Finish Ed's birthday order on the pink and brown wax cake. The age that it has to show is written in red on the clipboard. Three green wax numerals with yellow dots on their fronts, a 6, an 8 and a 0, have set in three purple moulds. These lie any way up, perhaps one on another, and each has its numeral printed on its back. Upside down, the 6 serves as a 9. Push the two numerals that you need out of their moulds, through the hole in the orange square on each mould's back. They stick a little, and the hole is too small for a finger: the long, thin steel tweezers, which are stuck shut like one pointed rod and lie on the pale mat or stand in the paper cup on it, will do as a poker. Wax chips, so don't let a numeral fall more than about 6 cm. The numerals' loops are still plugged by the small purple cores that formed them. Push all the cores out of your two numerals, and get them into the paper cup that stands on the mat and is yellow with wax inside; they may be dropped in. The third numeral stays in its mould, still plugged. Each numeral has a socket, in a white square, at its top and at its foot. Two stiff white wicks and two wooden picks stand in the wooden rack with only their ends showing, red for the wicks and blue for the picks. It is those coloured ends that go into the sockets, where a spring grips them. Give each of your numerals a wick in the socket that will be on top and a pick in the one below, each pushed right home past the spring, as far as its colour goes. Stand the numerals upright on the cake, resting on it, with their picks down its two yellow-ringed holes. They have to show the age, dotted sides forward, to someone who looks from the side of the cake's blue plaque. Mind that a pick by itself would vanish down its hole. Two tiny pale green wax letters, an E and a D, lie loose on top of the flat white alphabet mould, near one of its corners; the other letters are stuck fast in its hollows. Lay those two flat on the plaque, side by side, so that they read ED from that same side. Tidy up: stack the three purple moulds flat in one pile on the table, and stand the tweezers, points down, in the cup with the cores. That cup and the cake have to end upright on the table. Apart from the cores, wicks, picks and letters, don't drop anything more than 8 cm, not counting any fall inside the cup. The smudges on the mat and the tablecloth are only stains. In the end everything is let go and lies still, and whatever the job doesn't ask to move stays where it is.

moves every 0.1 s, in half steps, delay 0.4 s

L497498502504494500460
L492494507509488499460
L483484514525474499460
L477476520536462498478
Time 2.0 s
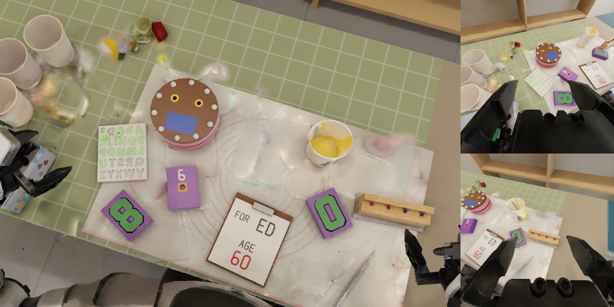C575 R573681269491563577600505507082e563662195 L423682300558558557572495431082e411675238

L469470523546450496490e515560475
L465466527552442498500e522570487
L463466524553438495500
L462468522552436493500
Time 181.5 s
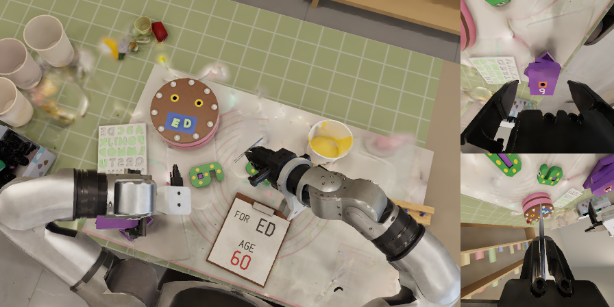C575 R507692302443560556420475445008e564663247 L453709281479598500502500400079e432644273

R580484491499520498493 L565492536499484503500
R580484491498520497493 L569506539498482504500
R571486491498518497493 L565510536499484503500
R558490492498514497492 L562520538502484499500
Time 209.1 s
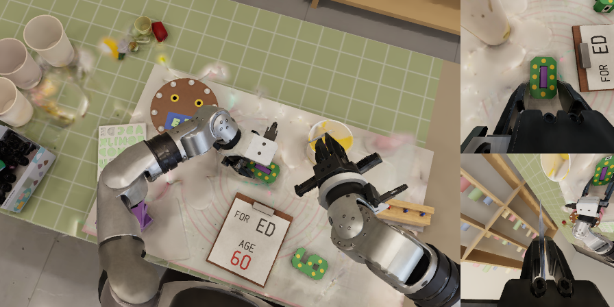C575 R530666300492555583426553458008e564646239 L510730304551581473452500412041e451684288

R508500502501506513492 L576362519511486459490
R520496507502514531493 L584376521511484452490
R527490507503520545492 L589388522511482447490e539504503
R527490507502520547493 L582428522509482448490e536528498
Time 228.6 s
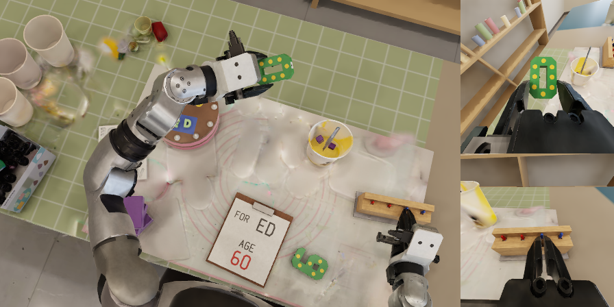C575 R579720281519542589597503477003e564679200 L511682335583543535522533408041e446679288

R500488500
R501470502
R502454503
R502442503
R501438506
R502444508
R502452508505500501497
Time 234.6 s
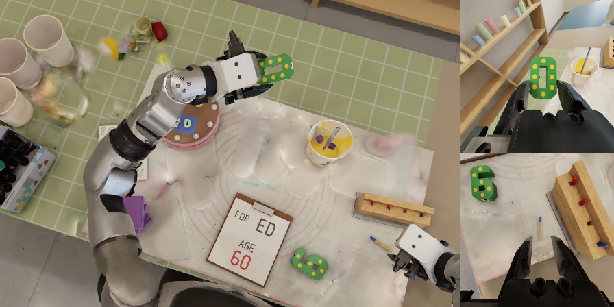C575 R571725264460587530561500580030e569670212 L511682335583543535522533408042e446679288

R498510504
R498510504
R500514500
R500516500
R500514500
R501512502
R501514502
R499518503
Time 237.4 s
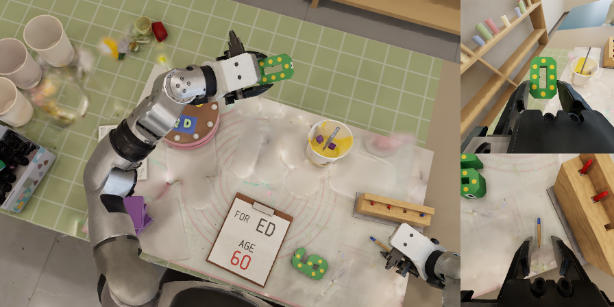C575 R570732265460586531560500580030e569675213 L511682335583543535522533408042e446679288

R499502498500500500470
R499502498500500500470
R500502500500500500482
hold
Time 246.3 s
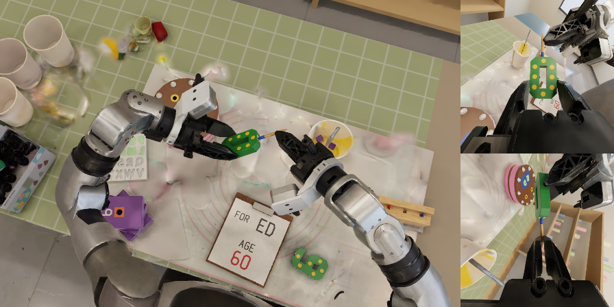C575 R513682306445541573461410521004e566680240 L498689304589541481502455411042e434682282

R486502496
R486504496
R485504497
R481506495
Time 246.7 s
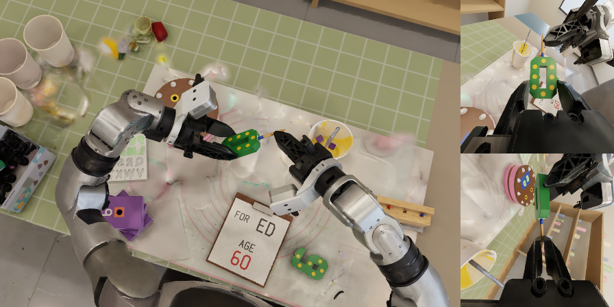C575 R513683306445541573461410520004e566681240 L498689304589541481502455411042e434682282

R484506496
R489502497
R491502496
R491502496
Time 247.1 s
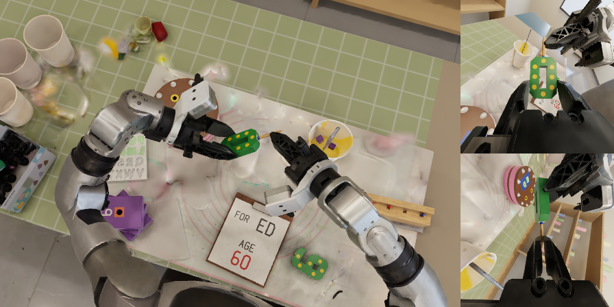C575 R511683306445541573461410521004e565682241 L497689304589542482503455411042e434682282

R491500496 L502498496
R492500498
R492500498
R491500496
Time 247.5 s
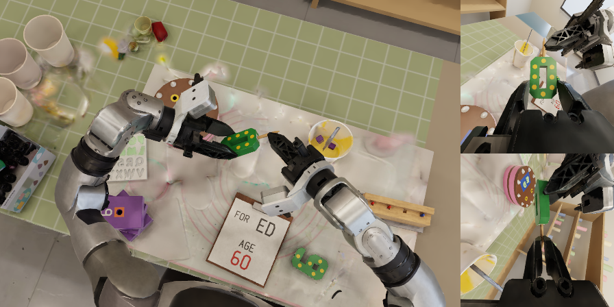C575 R510684306447541574461410521004e565682241 L497689304589542482504455411042e434682282

R491500496
R492500498500496500515
R492500498500496500515
R492500498500496500511
L497502506
L497502506
L496502505
L498502504
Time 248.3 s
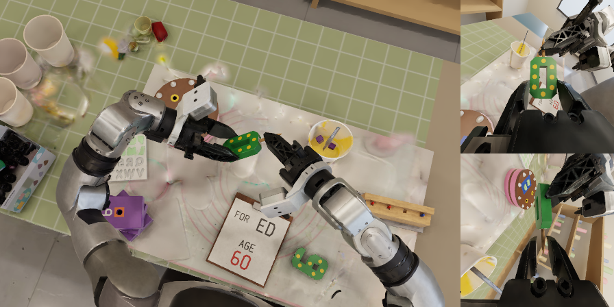C575 R509684305445541573460411521017e565682241 L498688303589540480500455411042e434682282

R505496497 L498502504
R510494494 L498502504
R529478486499500505500 L498502504
R542464480498500513500 L498502504
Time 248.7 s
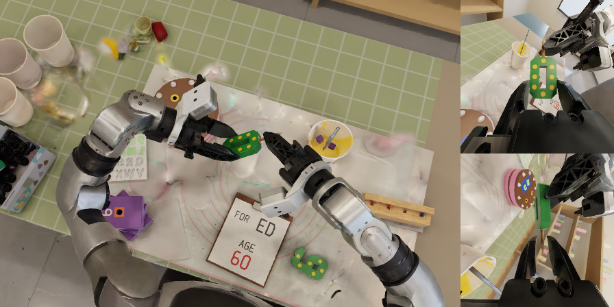C575 R509684306445541573460411520017e565682241 L498688303589540481501455411042e434682282

R544438477493504539500 L498504504
R537416476489508564500 L498502504
R536414479484514581500 L498502501
R540422481484518583500
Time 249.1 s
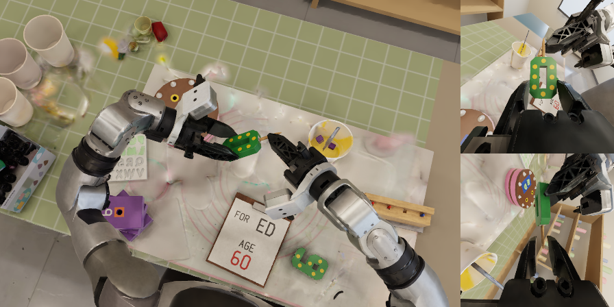C575 R513682304445541573461410521017e566681238 L498688303589541481501455411042e434682282

R546444483482524580500
R550458483482528577500
R555478484481534576500
R558492485480538574500
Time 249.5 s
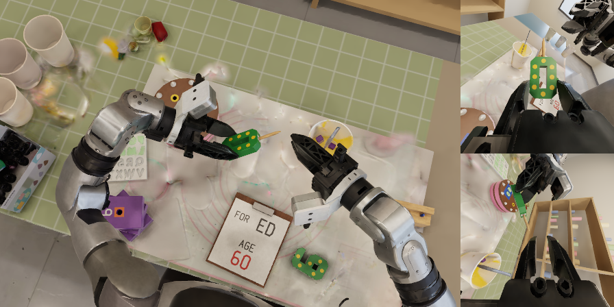C575 R521668300437520575509406533017e568682230 L498688304589541481502455411042e434682282

R564514483477542569500
R568530481475546565500
R570552478472550563500
R568566474470550559500
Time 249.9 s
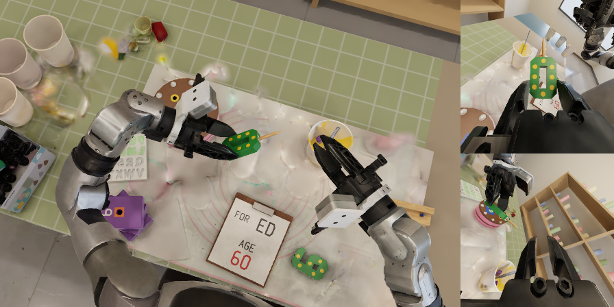C575 R529665298447504584551422536017e566687222 L498688303589541481502455411042e434682282

R568588470467552554500
R568604465465554551500
R562618459462552545500e459520441
R556626454461550541500e460512442
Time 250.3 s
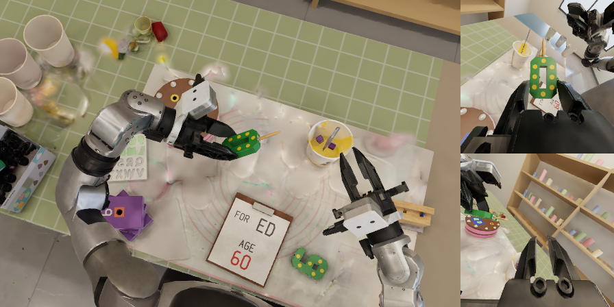C575 R542673295473502596586455525017e561695213 L498689303589541481502455411042e434682282

R545622451464544534500
R536622451466538533500
R527602459470530524500
R519586466476524519500
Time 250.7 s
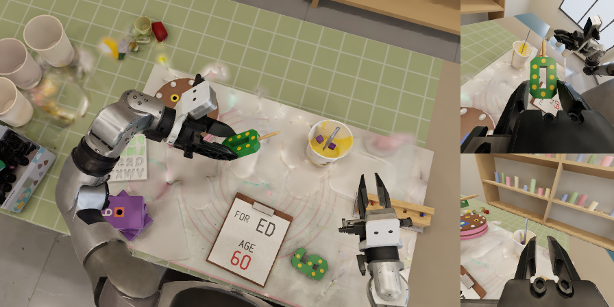C575 R554691289503519598599486500017e554700204 L498689303589541481502455411042e434682282

R508558474484514512500
R502540480488508507500e495492484
R498520489492502502500e505490488
R493512492
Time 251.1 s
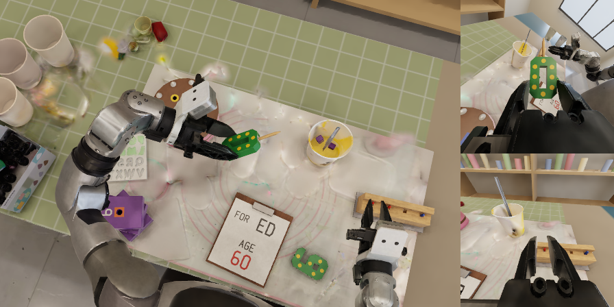C575 R561710282519538591598502479017e547702198 L498689303589541481502455411042e434682282

R490508494
R491506496
R491506496
R491506496
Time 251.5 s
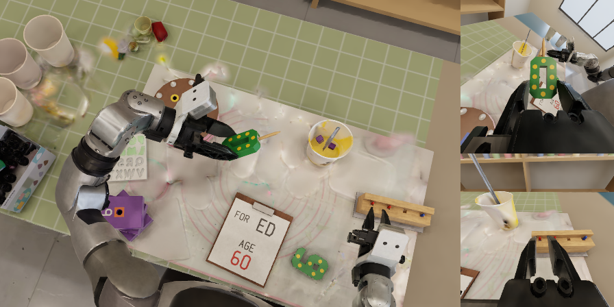C575 R563713281522541589597503475017e547702197 L498689303589541481502455411042e434682282

R490506494
R490506494
R493506495
R494504497
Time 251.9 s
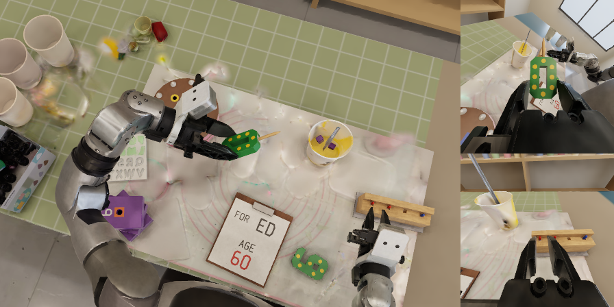C575 R562713280521541589597503475017e547702197 L498689303589541481502455411042e434682282

R494504497
R495504496
R494504497
R494504497
R494504497
R494504497
R494504497
R494504497
R494504497
R495504496
R496502498
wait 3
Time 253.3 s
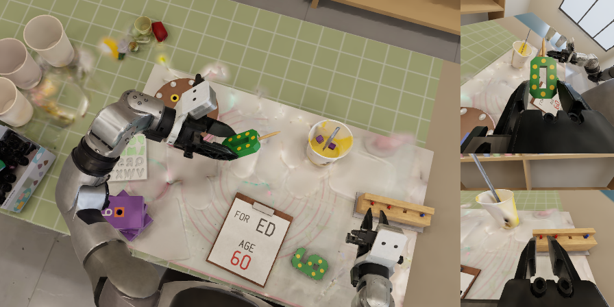C575 R562713280521542588597503476017e547701196 L498689303589541481502455411042e434682282

R501510506
R503520512
R507524517
R506520515
R505516513
R503514510
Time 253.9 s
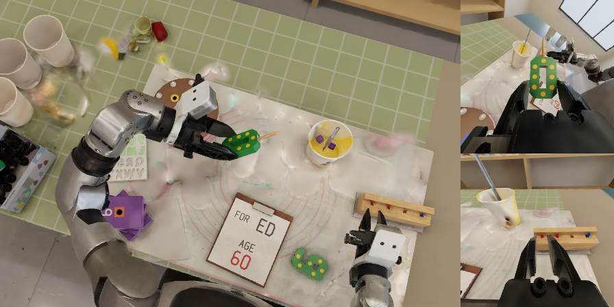C575 R561715281520543588597503477017e547702197 L498689303589541481502455411042e434682282

R504510511
R505508513
R506506515
R503504510
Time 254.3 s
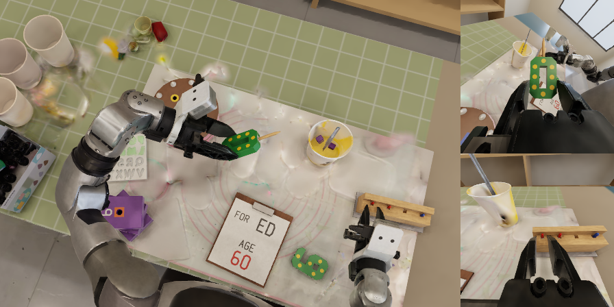C575 R562718283520543588597503476017e547703198 L498689303589541481502455411042e434682282

R503502505
hold
R502498503
R500498504
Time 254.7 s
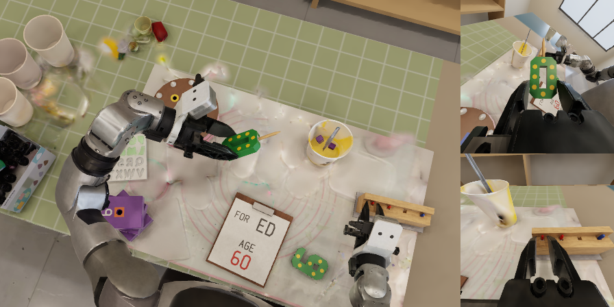C575 R563720285520543588597503476017e547704200 L498689303589541481502455411042e434682282

R500498504
R502498503
R502496503
R502496503
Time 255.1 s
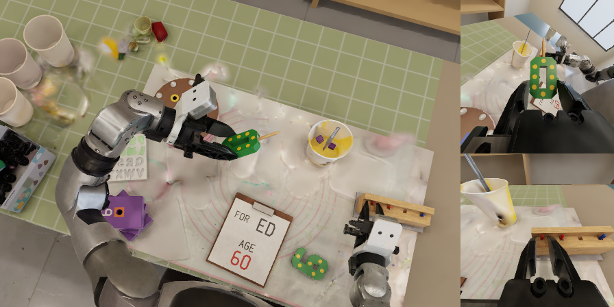C575 R563720285520543588597503476017e547704200 L498689303589541481502455411042e434682282

R501496502
R501496502
R501496502
R502496503
R501496502
R501496502
R501496502
R501496502
R501496502
R503498501
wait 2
R503498501502500499483
R503498501502500499483
R503500501502500499493
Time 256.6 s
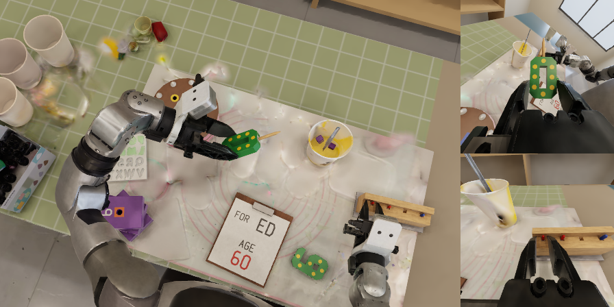C575 R562720285520543588597503476017e547704200 L498689303589541481502455411042e434682282

hold
hold
hold
R499498498
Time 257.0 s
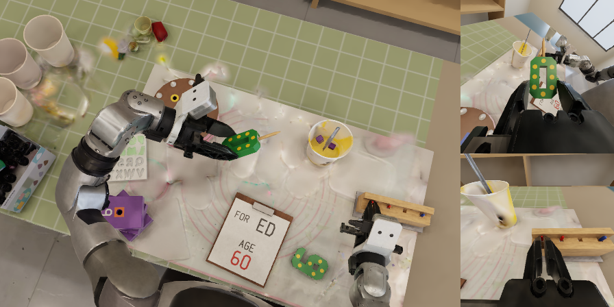C575 R563719285520542589597503477004e547704200 L498689303589541481502455411042e434682282

R499492498
R499476498
R500460500
R500448500
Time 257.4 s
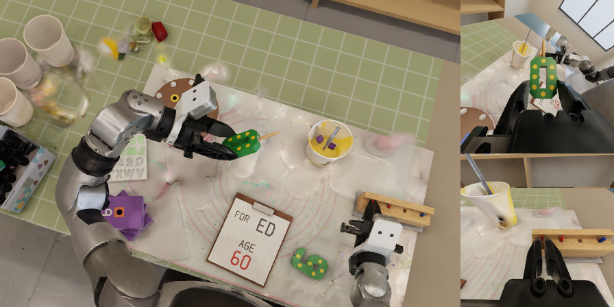C575 R563719285520541589597503477004e547704200 L498689303589541481502455411042e434682282

R500446500
R499456498
R499466498
R498466497
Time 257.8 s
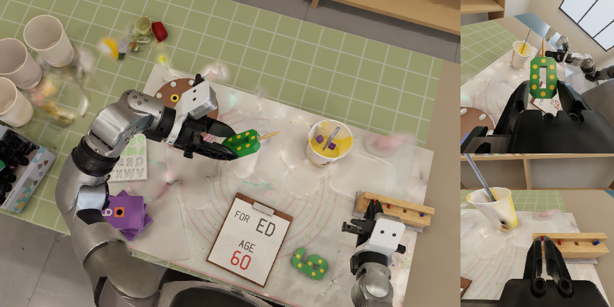C575 R563714285521541589597502476004e548703201 L498689303589541481502455411042e434682282

R497456499497498499497
R487444501484478493497e565446529
R475438501471460487497e587408535
R471462487456448484497
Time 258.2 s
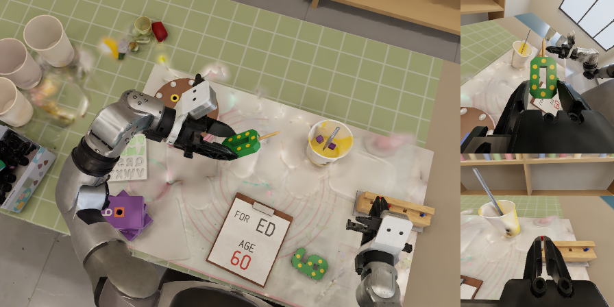C575 R563707285521541589597503476004e553701205 L498689303589541481502455411042e434682282

R470488476449446488497
R485522458444450491497
R498542448442456492497e518418494
R521574428437464490497e508424477
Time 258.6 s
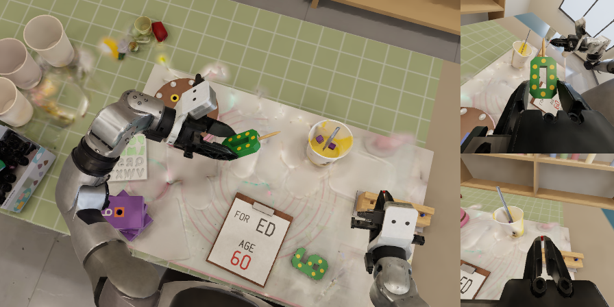C575 R560696286508551586599491496004e563690209 L498689303589541481502455411042e434682282

R533586421435468487497
R540590414434476490497
R551590408433482488497
R542582429450490494497
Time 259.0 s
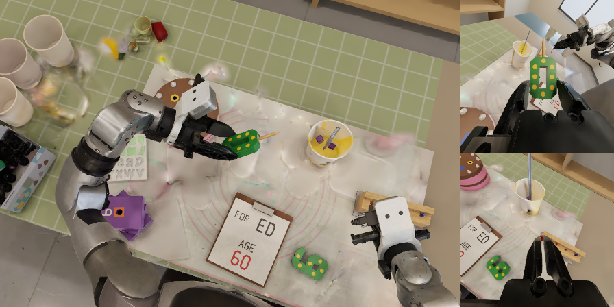C575 R557706275488581557594491533004e569674210 L498689303589541481502455411042e434682282

R531572454470496496497
R517546481487500498497
R511526491495502499497
R511510498
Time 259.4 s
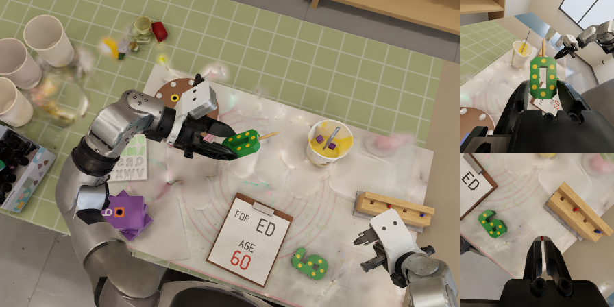C575 R562720262487596525589500546004e569666209 L498689303589541481502455411042e434682282

R511502503
R511500503
R511498503
R509498504
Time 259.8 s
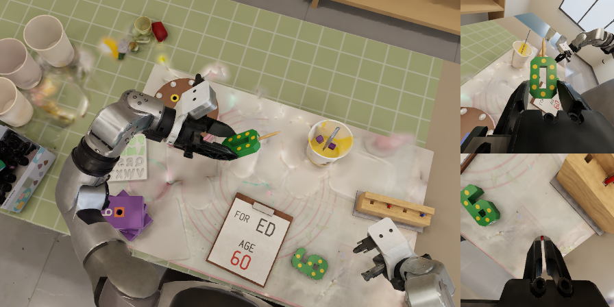C575 R563726259486597520588503547004e569667210 L498689303589541481502455411042e434682282

R508498502
R508498502
R508498502
R510498501
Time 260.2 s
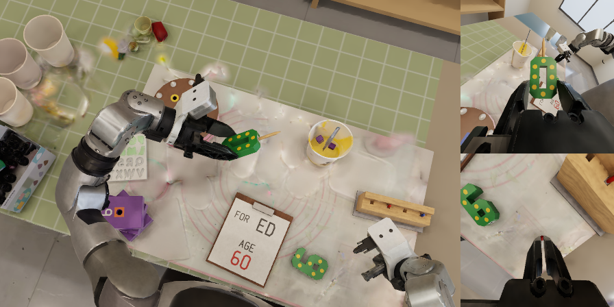C575 R563726259486597520588503547004e569667210 L498689303589541481502455411042e434682282

R510498501
R508498502501504497528
R508498502501504497528
R510498501501504497520
R508496502
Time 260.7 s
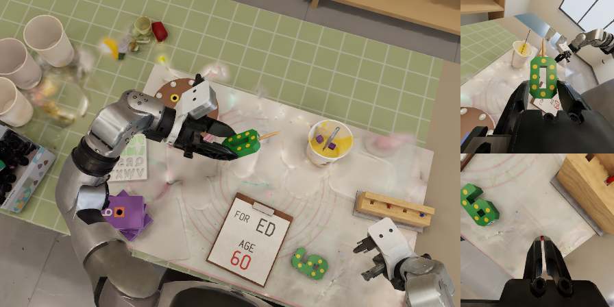C575 R563726259486597520588503547004e569667210 L498689303589541481502455411042e434682282

R508496502
R507494505
R508492507
R507486505
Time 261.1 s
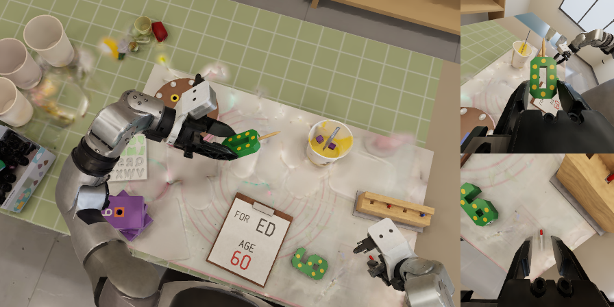C575 R563727259487597519588503547030e569667210 L498689303589541481502455411042e434682282

R509480504
R511480496502502499500
R512482493504500500500
R510484497
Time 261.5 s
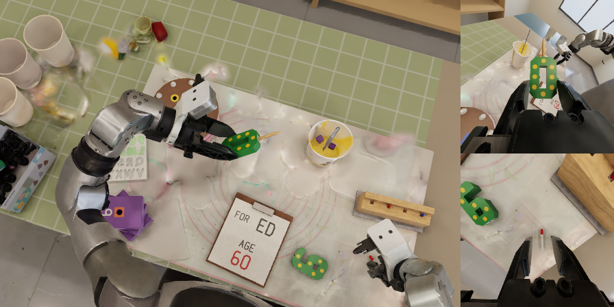C575 R564726259487597520588502547030e569666209 L498689303589541481502455411042e434682282

R512484505508500498500
R513488506507500496500
R516494500505502497500
R513496499505502497500
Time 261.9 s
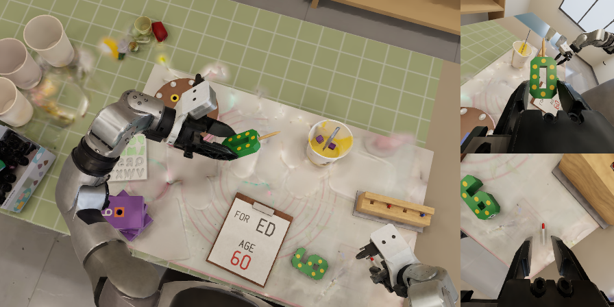C575 R564726255486597519589504546030e568665207 L498689303589541481502455411042e434682282

R514496501505504497500
R514494504504502495500
R512494505
R509494504
